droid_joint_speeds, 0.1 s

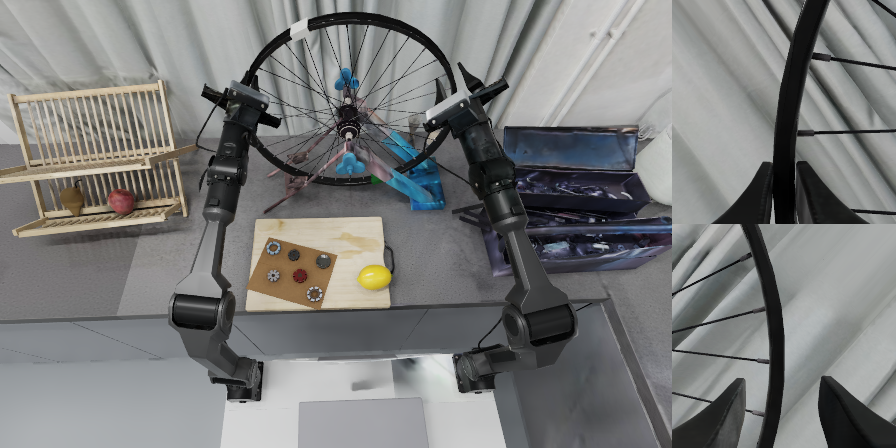R joints 11 87 -97 -2 2 -40, 465 -191 457, 96 19 21, 0 -75 66, 41. L joints -8 95 -102 5 1 29, 518 216 428, 97 -14 18, -1 -83 -56, 11. Camera -125 47 904, 51 0 -86, -3 -100 -2

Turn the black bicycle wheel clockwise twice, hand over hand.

[0.02, 0.06, -0.12, 0.21, 0.05, -0.27, 0.58, -0.11, 0.24, -0.74, -0.43, 0.56, 0.85, 1.00]
